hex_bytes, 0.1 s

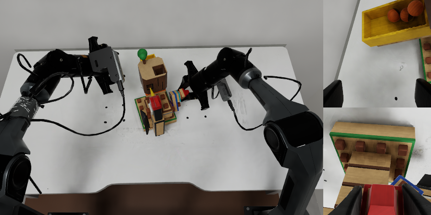R 64 714 398, -52 85 0, 29 17 -94, 32. L -144 612 445, 50 70 51, 26 44 -86, 65. Camera 850, -1 90 44, 100 1 0

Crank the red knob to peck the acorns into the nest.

8267ED83C800800800FFF80080080080080080059C
